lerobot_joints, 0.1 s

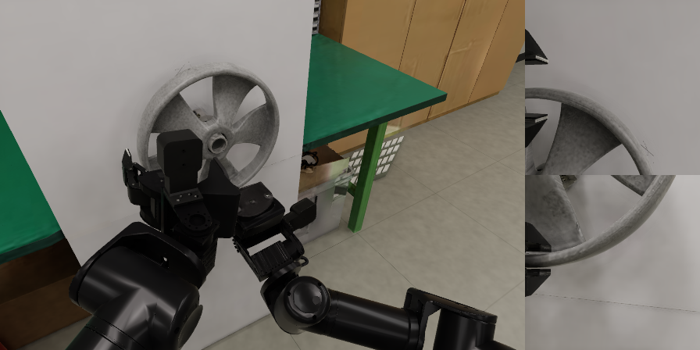R joints -38 -24 45 -88 -115 -46 -22, 701 -233 28, 99 -15 -3, -4 -7 -100, 15. L joints -86 13 -81 -80 78 14 56, 691 -77 203, 99 -16 5, -15 -98 -16, 49. Camera 189 81 559, 60 -49 -63, -63 -78 0
{"right_j1.pos": -37.6, "right_j2.pos": -24.1, "right_j3.pos": 45.3, "right_j4.pos": -88.5, "right_j5.pos": -115.4, "right_j6.pos": -46.3, "right_j7.pos": -22.3, "right_grip.pos": 14, "left_j1.pos": -86.1, "left_j2.pos": 13.0, "left_j3.pos": -81.2, "left_j4.pos": -79.9, "left_j5.pos": 77.7, "left_j6.pos": 14.2, "left_j7.pos": 56.2, "left_grip.pos": 47}

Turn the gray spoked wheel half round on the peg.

{"right_j1.pos": -39.3, "right_j2.pos": -30.2, "right_j3.pos": 48.6, "right_j4.pos": -89.7, "right_j5.pos": -111.2, "right_j6.pos": -43.9, "right_j7.pos": -27.5, "right_grip.pos": 0, "left_j1.pos": -84.7, "left_j2.pos": 19.6, "left_j3.pos": -80.8, "left_j4.pos": -90.0, "left_j5.pos": 79.6, "left_j6.pos": 14.6, "left_j7.pos": 56.9, "left_grip.pos": 48}
